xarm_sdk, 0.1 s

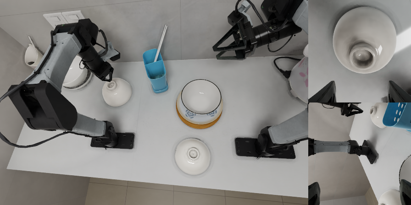R 237 -114 304, -15 93 -35, 35 -27 -89, 88. L 251 329 166, 4 5 -100, -59 -81 -7, 55. Camera -114 -9 727, 39 18 -90, 8 -98 -16
right.set_servo_cartesian([236.8, -113.6, 303.8, -111.1, -16.6, 15.7])
right.set_gripper_position(760)
left.set_servo_cartesian([250.6, 329.0, 166.3, -176.2, 0.1, -35.9])
left.set_gripper_position(480)

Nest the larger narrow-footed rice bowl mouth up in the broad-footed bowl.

right.set_servo_cartesian([236.7, -113.6, 303.8, -111.1, -16.5, 15.7])
right.set_gripper_position(766)
left.set_servo_cartesian([249.2, 328.8, 149.2, -179.8, -0.1, -35.0])
left.set_gripper_position(481)
